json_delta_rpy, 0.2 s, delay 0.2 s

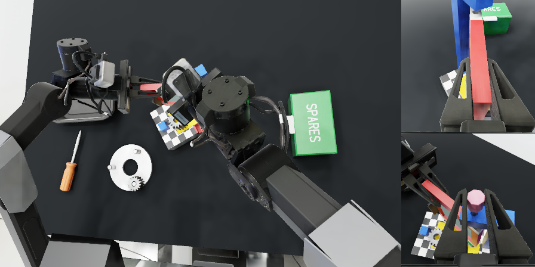R 460 -51 279, 72 61 -34, 64 -76 -1, 16. L 460 25 197, -1 -97 -24, -100 1 0, 14. Camera 299 -196 730, 11 22 -97, 2 -97 -22

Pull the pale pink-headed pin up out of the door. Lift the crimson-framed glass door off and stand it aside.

{"right": {"position": {"x": -0.3, "y": -0.4, "z": 2.1}, "grip": 0.00}, "left": {"grip": 0.00}}
